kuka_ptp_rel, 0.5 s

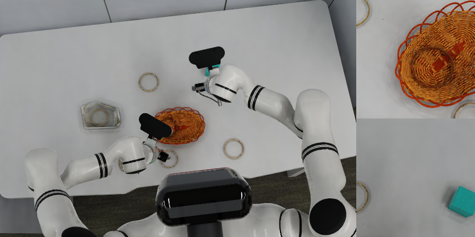R joints 64 103 -142 -55 52 57 52, 462 -97 105, 35 4 -94, 12 -99 0, 61. L joints -46 -100 155 90 -34 -59 -48, 282 84 50, 22 -16 -96, -58 -82 0, 16. Camera 17 49 1366, 27 -3 -96, -12 -99 0

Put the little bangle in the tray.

R: PTP_REL {A1 0.17, A2 1.02, A3 0.25, A4 3.84, A5 0.63, A6 -1.78, A7 -2.11}
R: GRIP(62.0)
L: PTP_REL {A1 0.16, A2 -2.23, A3 0.59, A4 -3.23, A5 0.85, A6 1.39, A7 0.18}
L: GRIP(17.1)
